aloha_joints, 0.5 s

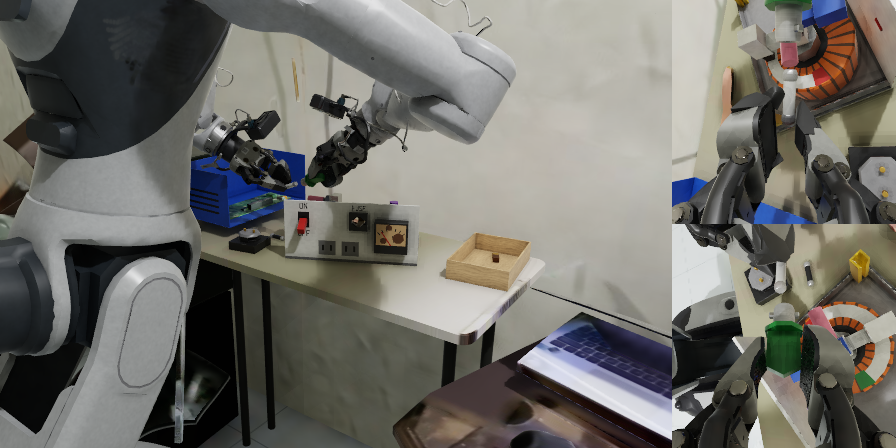R joints -32 -46 20 -94 -7 -31 53, 362 -32 160, -13 74 -67, 91 -18 -38, 25. L joints -23 -98 91 -111 -21 31 61, 357 53 129, 40 -73 -55, -89 -17 -42, 7. Camera -517 -756 445, 75 58 -32, 61 -79 0
[-0.400, -1.705, 1.593, -1.932, -0.369, 0.541, 1.058, 0.06, -0.550, -0.805, 0.357, -1.634, -0.128, -0.546, 0.931, 0.21]

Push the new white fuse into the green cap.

[-0.416, -1.720, 1.545, -1.933, -0.393, 0.528, 1.031, 0.00, -0.550, -0.805, 0.357, -1.634, -0.128, -0.546, 0.931, 0.00]
